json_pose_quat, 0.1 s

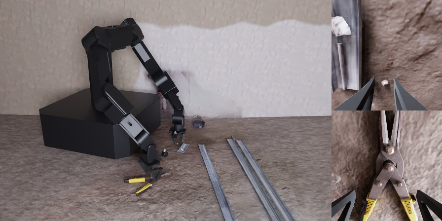R 375 -375 42, 4 6 -100, 80 -60 0, 95. L 369 81 12, 0 -3 -100, -99 -11 0, 31. Camera 904 -1604 878, -32 88 -34, 94 34 0
{"right": {"position": [0.375, -0.375, 0.042], "rotation": [0.017, -0.895, -0.445, -0.033], "gripper": 0.095}, "left": {"position": [0.369, 0.081, 0.012], "rotation": [0.012, 0.744, -0.668, 0.010], "gripper": 0.031}}

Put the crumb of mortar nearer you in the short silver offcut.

{"right": {"position": [0.374, -0.375, 0.042], "gripper": 0.097}, "left": {"position": [0.369, 0.081, 0.013], "rotation": [0.008, 0.741, -0.671, 0.008], "gripper": 0.028}}
